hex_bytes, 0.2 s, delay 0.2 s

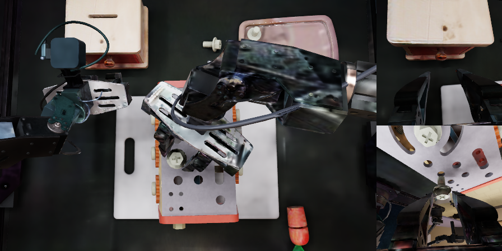R -22 484 8, -28 88 -37, 80 0 -59, 31. L -174 620 173, 11 76 64, 99 -15 1, 42. Camera 698, -1 99 12, 100 1 0

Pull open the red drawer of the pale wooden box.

81A7FA83E7E280F829FFF8008008008008008004E7
